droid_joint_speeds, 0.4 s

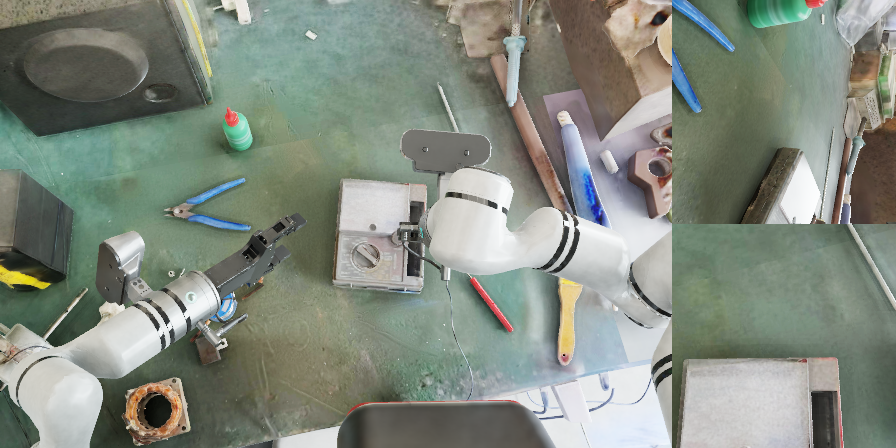R joints 66 104 -118 -90 -130 -104 255, 347 -76 62, 20 -2 -98, -10 -99 0, 22. L joints 10 -110 82 125 110 73 -233, 326 117 141, 56 -65 -51, 37 -35 86, 63. Camera 120 59 912, 28 -1 -96, -3 -100 0

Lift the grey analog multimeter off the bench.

[0.00, 0.00, 0.00, 0.00, 0.00, 0.00, 0.00, 0.64, 0.71, -0.22, 0.52, -0.28, -0.73, -0.49, 1.49, 0.00]
